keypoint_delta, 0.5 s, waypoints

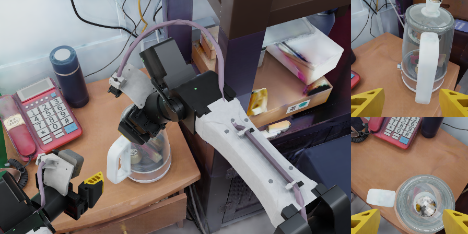R -75 666 447, -51 78 36, 52 -5 85, 59. L -181 746 366, 50 33 80, 85 -2 -52, 52. Camera 916, 0 83 55, 100 0 0

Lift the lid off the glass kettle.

R497527508503497535533504511 L503519502518478486535477495
